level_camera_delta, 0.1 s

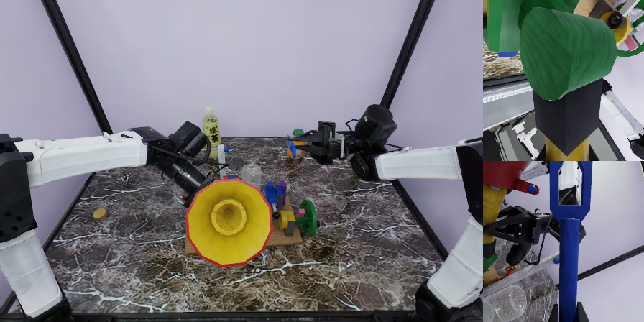R 120 360 483, -99 -7 -12, 0 -88 48, 13. L -40 474 371, 73 58 -36, 66 -49 57, 29. Camera 653, -1 65 76, 100 1 0

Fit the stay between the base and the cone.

R480494491515490502488 L501498502498500499487
